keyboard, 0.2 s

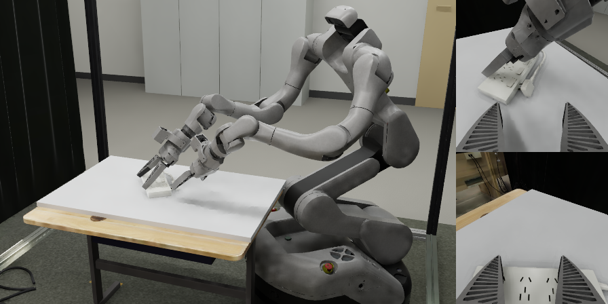R -324 792 1858, -68 69 -23, -31 1 95, 109. L -147 779 1806, -46 71 54, 76 0 65, 119. Camera 826, 0 34 94, 100 0 0

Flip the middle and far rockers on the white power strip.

R> d13 q6 L> x1
